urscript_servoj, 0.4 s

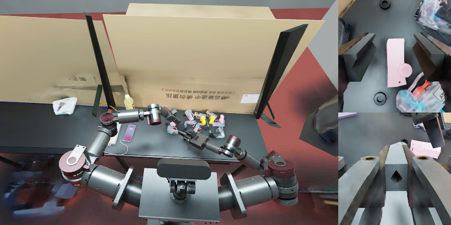R joints 131 -66 -129 -111 34 61 18, 382 -26 97, 53 69 -49, 80 -61 1, 0. L joints 11 85 -5 -66 -66 56 -25, 514 7 57, 31 -41 -86, -82 -58 -2, 43. Camera -153 43 1222, 52 2 -85, 6 -100 2
servoj([2.2888, -1.1590, -2.2495, -1.9356, 0.5869, 1.0666, 0.3184]) # right
rq_move(255) # right
servoj([0.1906, 1.4785, -0.0798, -1.1447, -1.1514, 0.9858, -0.4445]) # left
rq_move(123) # left

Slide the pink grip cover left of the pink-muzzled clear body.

servoj([2.2633, -1.1480, -2.2596, -1.9360, 0.5600, 1.0089, 0.3225]) # right
servoj([0.2063, 1.4798, -0.0724, -1.1424, -1.1391, 0.9712, -0.4491]) # left
rq_move(133) # left
